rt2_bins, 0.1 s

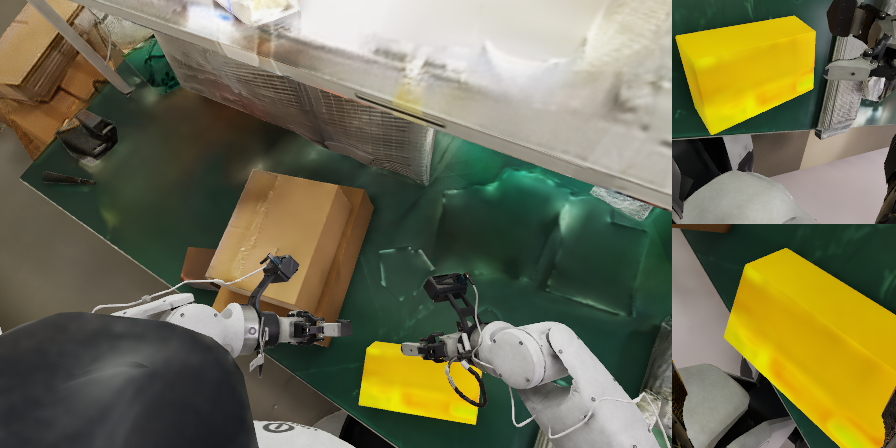R 294 -136 159, 15 64 -76, 35 -75 -56, 120. L 287 27 264, 22 -66 -72, -9 -75 66, 120. Camera 157 -185 1008, 39 27 -88, 12 -96 -24

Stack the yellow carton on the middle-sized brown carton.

0 120 122 125 129 129 131 0 126 122 120 129 128 129 0
